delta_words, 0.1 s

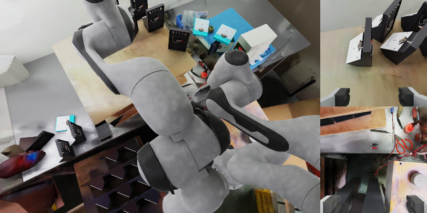R 234 697 307, 1 100 0, 89 -1 45, 77. L -209 551 523, -15 92 37, 93 0 36, 58. Camera 1014, 0 94 33, 100 0 0

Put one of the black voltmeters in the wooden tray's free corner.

R open 1 L left 33 up 8 away 59 tipaway 1 cw 2 close 1
